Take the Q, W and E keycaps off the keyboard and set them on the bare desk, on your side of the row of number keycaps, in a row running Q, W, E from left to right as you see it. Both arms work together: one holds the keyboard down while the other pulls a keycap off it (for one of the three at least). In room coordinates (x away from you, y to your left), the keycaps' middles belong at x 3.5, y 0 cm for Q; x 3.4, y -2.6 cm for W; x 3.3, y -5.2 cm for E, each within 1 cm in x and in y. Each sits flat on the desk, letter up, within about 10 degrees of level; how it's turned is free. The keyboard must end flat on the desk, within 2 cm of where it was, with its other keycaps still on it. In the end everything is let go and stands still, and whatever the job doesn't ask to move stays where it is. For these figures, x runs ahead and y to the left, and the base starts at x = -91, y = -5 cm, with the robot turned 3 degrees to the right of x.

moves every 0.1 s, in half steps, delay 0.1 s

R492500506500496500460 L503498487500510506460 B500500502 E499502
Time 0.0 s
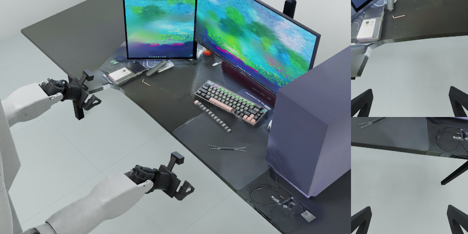C546 R503867526563565543565486426089e384832435 L412864635555562556564512424089e301832532 E500544

R483498514502490501460 L506500468498520514460
R472498523502482504460 L505498457500528521460
R471496525502480504460 L498496462503528524472
R472494523502480501462 L498496462505530525487
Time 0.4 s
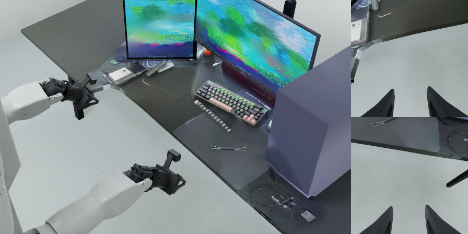C546 R499867530558565548571487431029e385831433 L414863627557567548551517416033e297831537 E500544

R468496525503478503479 L501496462502532525500
R465496528502478504500 L501494462502532525500
R468494525503478503500 L499490467505530525500
R467494527503478503500 L502490467505530525500
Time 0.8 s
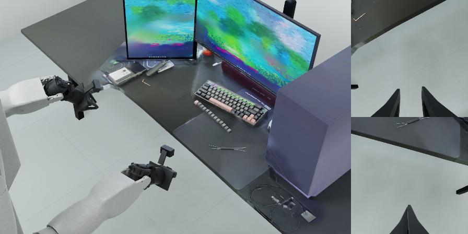C546 R493867536549566557581490442000e389831429 L416862617555576536527525407025e291828548 E500544

R468494528503478503500 L501492464503530524500
R470494529503478503500 L507496448500530524500e551522444
R470492529503478503500 L513504424497536529500e539512473
R471494528502480504500 L513500427498536530500e526502506
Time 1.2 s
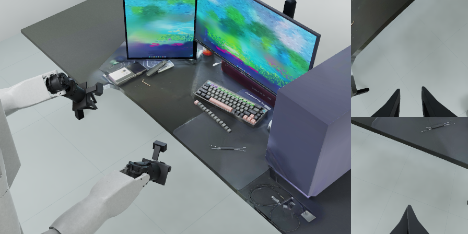C546 R485866542538566565589492456000e393830425 L416859612549582529504531405025e294828550 E500544

R469494526502480504500 L513492442501534527500
R468494528503478503500 L511484462503530521500
R468494528503478503500 L502488476505528522500e510484556
R471496525502478501500 L499492473505528525500e518486547
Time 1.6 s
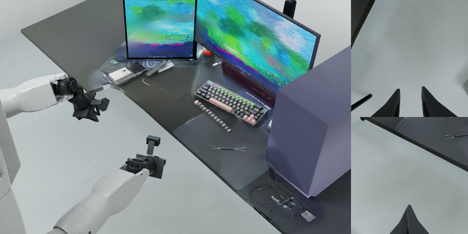C546 R478866549526566571595495469000e398828424 L420859597539591517473529408025e298827555 E500544

R471494528503478503500 L506492463503528524500
R471494528502478504500 L511492454502530523500
R472494526502480504500 L506492468503528521500e531490529
R484494515502488501500 L501492496504516514500e524502497
